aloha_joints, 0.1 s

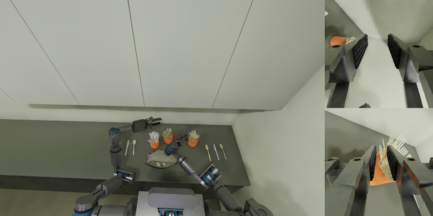R joints 151 -108 -136 -54 -26 96 31, 643 -168 153, 70 -51 -51, -16 -80 58, 18. L joints -125 -103 96 -113 -39 89 -71, 612 84 409, 51 -80 -31, 25 -20 95, 34. Camera -41 18 1283, 67 4 -74, 5 -100 -1
[-2.189, -1.802, 1.684, -1.964, -0.679, 1.555, -1.233, 0.37, 2.630, -1.884, -2.382, -0.935, -0.456, 1.672, 0.546, 0.19]

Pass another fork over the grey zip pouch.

[-2.189, -1.802, 1.684, -1.964, -0.679, 1.555, -1.233, 0.38, 2.628, -1.882, -2.385, -0.931, -0.457, 1.662, 0.551, 0.18]
